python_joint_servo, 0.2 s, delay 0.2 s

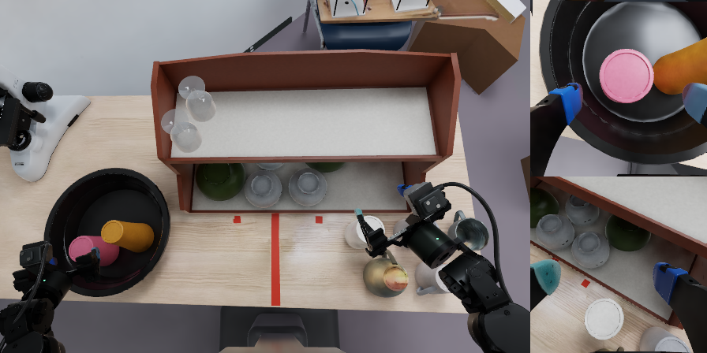R joints -37 65 16 119 53 13 -13, 273 -189 247, 70 39 -60, 48 -87 0, 87. L joints 33 -48 -32 74 -52 -26 27, 179 468 140, 55 13 -82, 23 -97 -1, 89. Camera 150 -3 850, 28 5 -96, 0 -100 -6
right.servo_j([-0.650, 1.134, 0.284, 2.077, 0.933, 0.226, -0.225])
right.gripper.move(0.087)
left.servo_j([0.567, -0.844, -0.555, 1.296, -0.901, -0.455, 0.467])
left.gripper.move(0.089)

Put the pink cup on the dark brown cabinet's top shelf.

right.gripper.move(0.088)
left.servo_j([0.401, -0.840, -0.405, 1.139, -0.829, -0.474, 0.385])
left.gripper.move(0.090)
